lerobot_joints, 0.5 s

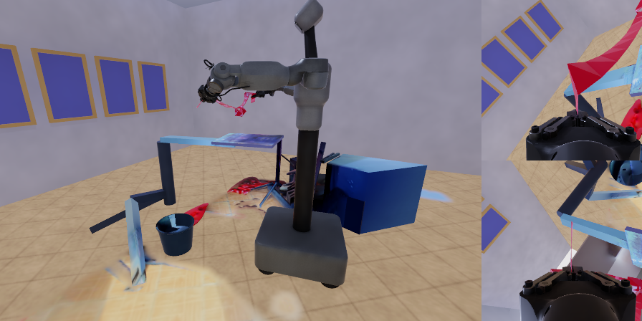R joints -90 25 78 93 -146 -8 66, 481 -421 264, 70 65 -31, -68 45 -59, 2. L joints 112 -6 -84 -74 -50 -31 62, 500 498 270, 67 -68 -30, -68 -39 -62, 2. Camera -22 1561 311, 28 -92 -29, -96 -29 -2
{"right_j1.pos": -89.6, "right_j2.pos": 25.2, "right_j3.pos": 78.4, "right_j4.pos": 92.6, "right_j5.pos": -146.2, "right_j6.pos": -8.4, "right_j7.pos": 66.0, "right_grip.pos": 3, "left_j1.pos": 111.6, "left_j2.pos": -5.6, "left_j3.pos": -83.7, "left_j4.pos": -73.8, "left_j5.pos": -49.5, "left_j6.pos": -30.7, "left_j7.pos": 62.1, "left_grip.pos": 3}

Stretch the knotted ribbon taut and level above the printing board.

{"right_j1.pos": -92.0, "right_j2.pos": 24.7, "right_j3.pos": 80.2, "right_j4.pos": 91.7, "right_j5.pos": -145.6, "right_j6.pos": -8.7, "right_j7.pos": 65.5, "right_grip.pos": 0, "left_j1.pos": 111.9, "left_j2.pos": -5.1, "left_j3.pos": -83.5, "left_j4.pos": -71.7, "left_j5.pos": -50.3, "left_j6.pos": -31.4, "left_j7.pos": 63.1, "left_grip.pos": 0}
